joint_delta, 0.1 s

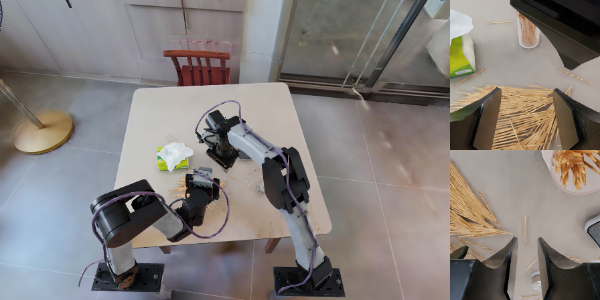R joints 34 133 114 -60 -4 -18, 383 -19 46, 11 16 -98, 80 -61 -1, 24. L joints -52 107 25 68 -43 -9, 322 54 61, 97 -13 -18, -14 -99 -2, 62. Camera -101 -18 869, 57 1 -82, 2 -100 1

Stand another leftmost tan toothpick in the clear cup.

R499499495500502502501 L500500500500500500499
